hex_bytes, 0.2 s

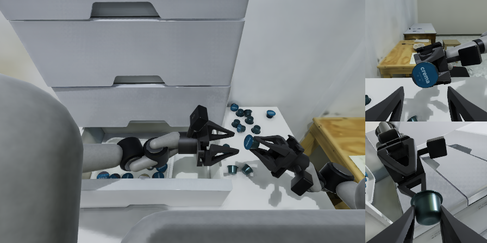R 185 370 279, -92 -34 22, 39 -89 26, 28. L 125 363 278, 100 0 0, 0 1 -100, 51. Base. Camera 589, 0 72 70, 100 0 0

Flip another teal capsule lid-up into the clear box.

80B7F87F77BB7EF81AB6680880682F7FB8068066C0800800800
